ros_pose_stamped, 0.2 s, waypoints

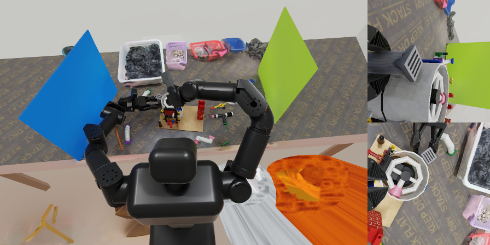R 493 3 268, 54 6 -84, 34 -93 15, 10. L 603 110 87, 22 -94 -26, -97 -23 1, 34. Camera -167 -34 1178, 49 0 -87, -3 -100 -1
right_pose: {position: {x: 0.4931, y: 0.0033, z: 0.2677}, orientation: {x: 0.941, y: 0.185, z: 0.281, w: 0.022}}
right_gripper: {position: 0.0096}
left_pose: {position: {x: 0.6028, y: 0.1102, z: 0.0873}, orientation: {x: 0.626, y: -0.490, z: 0.474, w: 0.379}}
left_gripper: {position: 0.0344}

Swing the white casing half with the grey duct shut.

right_pose: {position: {x: 0.5233, y: 0.0046, z: 0.2644}, orientation: {x: 0.940, y: 0.142, z: 0.309, w: 0.019}}
right_gripper: {position: 0.0000}
left_pose: {position: {x: 0.6034, y: 0.1079, z: 0.0873}, orientation: {x: 0.626, y: -0.489, z: 0.474, w: 0.380}}
left_gripper: {position: 0.0000}
